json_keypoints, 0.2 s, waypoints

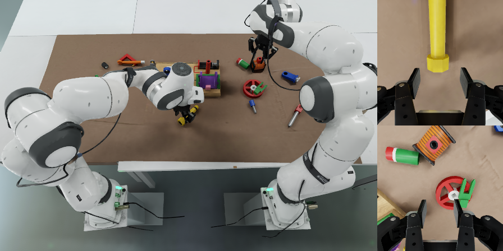R 588 -315 151, -14 5 -99, -57 -82 4, 44. L 316 54 66, -5 5 -100, -67 -74 0, 58. Camera -179 1 1049, 42 2 -91, 0 -100 -2
{"right": {"points": [604.3, -320.5, 269.3, 606.4, -288.4, 149.4, 569.8, -340.6, 151.8]}, "left": {"points": [321.6, 48.6, 185.9, 289.9, 24.9, 66.0, 342.3, 83.2, 66.3]}}

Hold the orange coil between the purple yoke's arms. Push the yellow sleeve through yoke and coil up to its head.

{"right": {"points": [635.8, -347.4, 262.4, 645.2, -308.8, 144.8, 596.9, -350.7, 144.5]}, "left": {"points": [321.3, 52.0, 184.0, 289.3, 27.7, 64.4, 341.4, 85.8, 64.1]}}
